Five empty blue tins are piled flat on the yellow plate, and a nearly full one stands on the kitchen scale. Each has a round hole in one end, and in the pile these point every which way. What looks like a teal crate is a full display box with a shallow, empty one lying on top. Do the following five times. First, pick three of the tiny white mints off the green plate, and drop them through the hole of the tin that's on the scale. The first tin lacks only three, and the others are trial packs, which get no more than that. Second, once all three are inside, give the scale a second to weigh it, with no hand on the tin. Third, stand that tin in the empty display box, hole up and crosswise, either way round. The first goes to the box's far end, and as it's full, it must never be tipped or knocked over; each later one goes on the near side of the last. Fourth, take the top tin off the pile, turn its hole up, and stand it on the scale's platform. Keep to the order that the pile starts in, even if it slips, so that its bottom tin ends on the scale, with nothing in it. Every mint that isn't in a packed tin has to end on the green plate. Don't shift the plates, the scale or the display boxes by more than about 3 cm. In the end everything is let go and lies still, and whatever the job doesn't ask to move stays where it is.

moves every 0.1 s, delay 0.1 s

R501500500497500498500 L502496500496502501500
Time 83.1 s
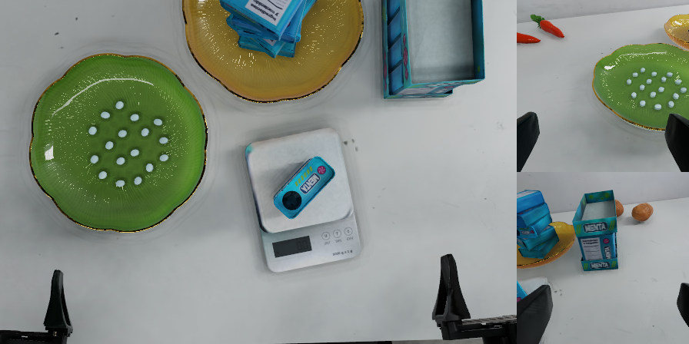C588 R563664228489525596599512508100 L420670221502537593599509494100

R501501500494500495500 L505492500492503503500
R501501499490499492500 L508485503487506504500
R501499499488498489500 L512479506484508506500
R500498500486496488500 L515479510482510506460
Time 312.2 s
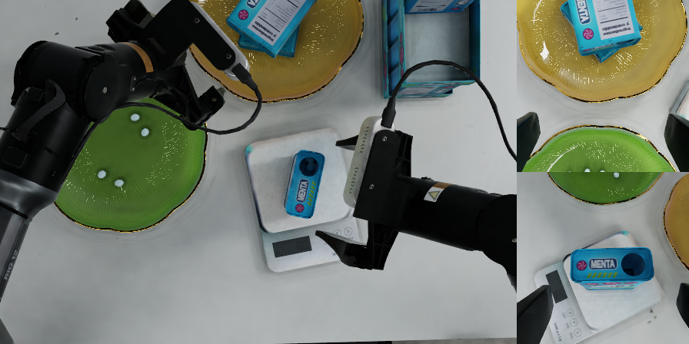C588 R515667247438577513522501598099 L475669284530592523564498423099

R485526502
R486523502
R488520501
R491515501
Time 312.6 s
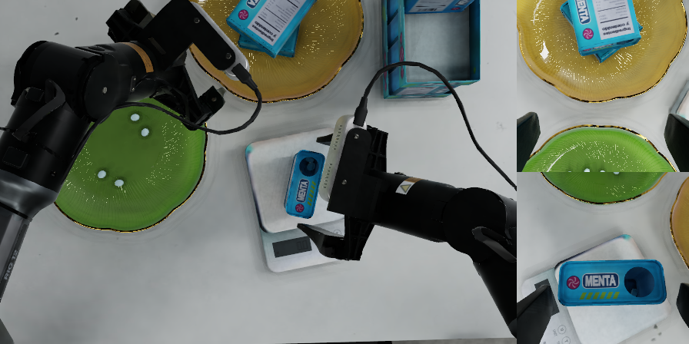C588 R510673248438578514522500598099 L475669284530593523564498423099

R493513500
R496509498
R498506497
R500504496500499500474
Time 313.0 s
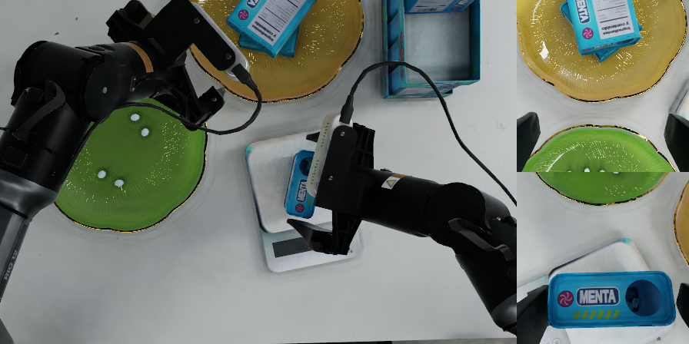C588 R508676249438577514522500598093 L474669284530593523564498423099

R501503496500499500474
R501503496500499500487
R501503497500499500495
R502503497500499500495
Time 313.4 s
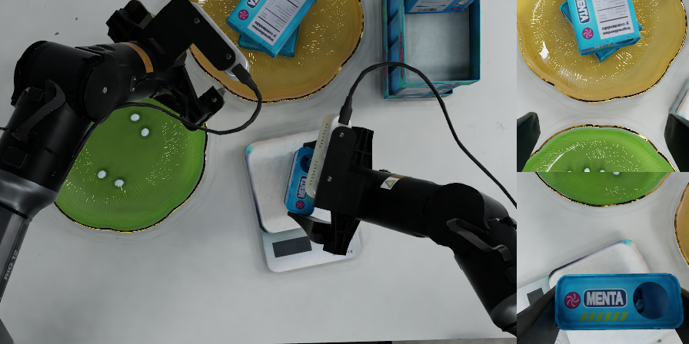C588 R508676249438577514522500598079 L474669284530593523564498423099

R502503497500499499495
R504491498499502499505
R506480499499504499500
R515471503500511500500
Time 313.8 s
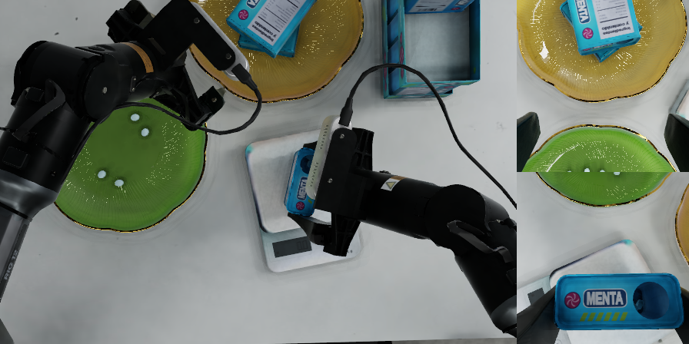C588 R509675248439578515523500597079 L474669284530593523564498423099

R520465507501517501500
R525464512501522502500
R528468513501524501500
R529472513501525501500
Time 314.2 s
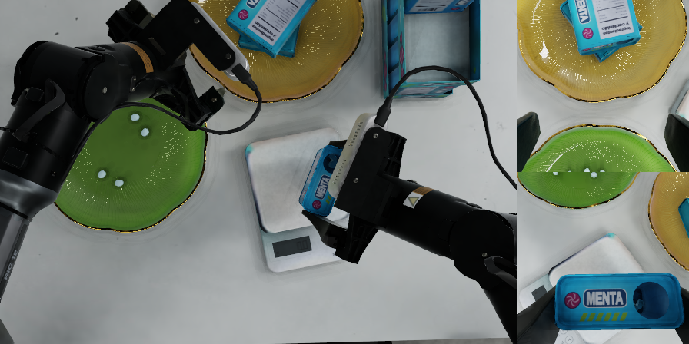C588 R516666250443578526542501591079 L474669284530593523564498423099

R530473515502525501500
R531475516502526501500
R532475516503526501500
R532475517503527501500
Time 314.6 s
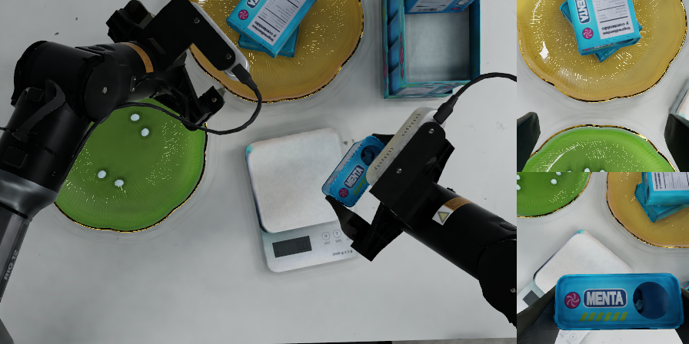C588 R525661253452579539565501576079 L474669284530593523564498423099

R532474517503527501500
R532473518504527501500
R532471520505526501500
R532471520505526501500
